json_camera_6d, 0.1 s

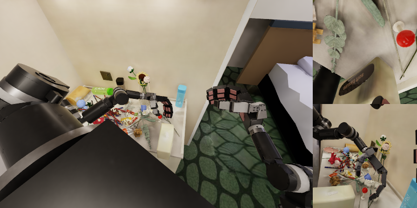R 251 -10 549, -59 -81 -1, 2 -3 100, 83, tips -31 89 164, -3 175 199, -8 200 174, -6 219 146. L 24 76 854, 75 49 -44, -30 -34 -89, 94, tips -28 -96 160, 10 -196 198, 4 -220 173, 3 -235 141. Base. Head 39 49. Camera 819, 0 -66 -75
{"right": {"position": [0.251, -0.010, 0.549], "rotation": [0.810, -0.585, -0.033, 0.021, -0.027, 0.999], "gripper": 0.083, "thumb": [-0.031, 0.089, 0.164], "index": [-0.003, 0.175, 0.199], "middle": [-0.008, 0.200, 0.174], "ring": [-0.006, 0.219, 0.146]}, "left": {"position": [0.024, 0.076, 0.854], "rotation": [0.587, -0.802, 0.107, -0.303, -0.341, -0.890], "gripper": 0.094, "thumb": [-0.028, -0.096, 0.160], "index": [0.010, -0.196, 0.198], "middle": [0.004, -0.220, 0.173], "ring": [0.003, -0.235, 0.141]}, "base": [0.000, 0.000, 0.000], "head": [0.680, 0.850]}

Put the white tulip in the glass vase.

{"right": {"position": [0.251, -0.010, 0.549], "rotation": [0.811, -0.584, -0.033, 0.021, -0.027, 0.999], "gripper": 0.082, "thumb": [-0.031, 0.088, 0.164], "index": [-0.003, 0.175, 0.198], "middle": [-0.009, 0.199, 0.174], "ring": [-0.006, 0.219, 0.146]}, "left": {"position": [0.019, 0.069, 0.861], "rotation": [0.587, -0.803, 0.107, -0.302, -0.339, -0.891], "gripper": 0.093, "thumb": [-0.028, -0.096, 0.160], "index": [0.011, -0.196, 0.198], "middle": [0.003, -0.220, 0.173], "ring": [0.003, -0.235, 0.141]}, "base": [0.000, 0.000, -0.001], "head": [0.678, 0.849]}
